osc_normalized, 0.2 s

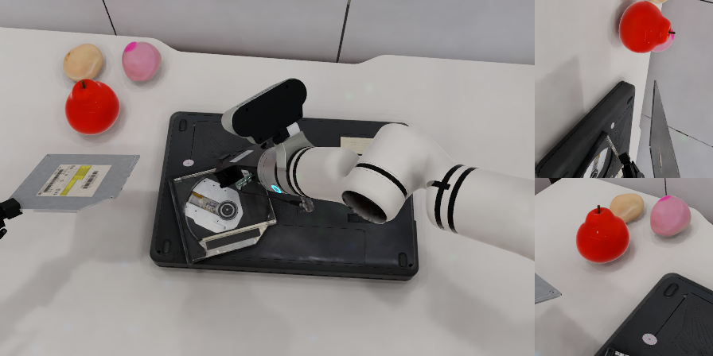R 449 100 74, 38 53 -76, 68 -71 -15, 0. L 316 327 192, 65 -66 -38, 56 7 83, 2. Camera 109 16 782, 41 3 -91, 7 -100 0

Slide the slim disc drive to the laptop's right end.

[-0.101, 0.092, 0.017, 0.042, 0.056, -0.094, 1.00, 0.003, 0.002, 0.000, -0.157, 0.153, 0.093, 1.00]
